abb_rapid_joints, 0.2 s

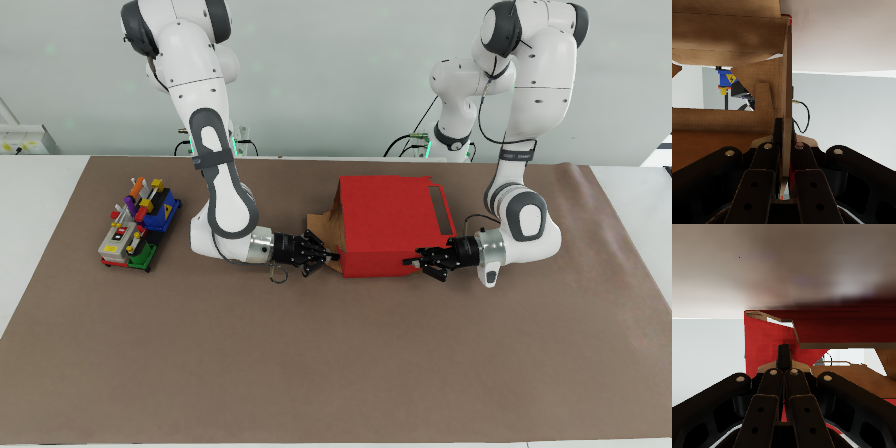R joints 14 27 4 -117 92 117 37, 529 -9 45, -2 95 -31, -100 -2 1, 0. L joints -1 24 -4 -120 -84 102 -39, 560 165 78, 5 -98 -20, 100 6 -5, 4. Camera 1059 -56 891, -60 5 -80, 3 100 4
T_ROB_R: MoveAbsJ [14.3,27.2,4.4,-117.0,92.4,116.6,37.0], vmax, fine, tool0;
T_ROB_R: g_MoveTo 0.1;
T_ROB_L: MoveAbsJ [-1.1,24.4,-3.7,-119.9,-84.5,102.0,-39.5], vmax, fine, tool0;
T_ROB_L: g_MoveTo 3.9;

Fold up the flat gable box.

T_ROB_R: MoveAbsJ [11.3,23.5,2.4,-120.7,88.1,112.9,37.4], vmax, fine, tool0;
T_ROB_R: g_MoveTo 0.0;
T_ROB_L: MoveAbsJ [-1.3,23.6,-3.8,-121.4,-85.7,103.3,-37.8], vmax, fine, tool0;
T_ROB_L: g_MoveTo 0.0;
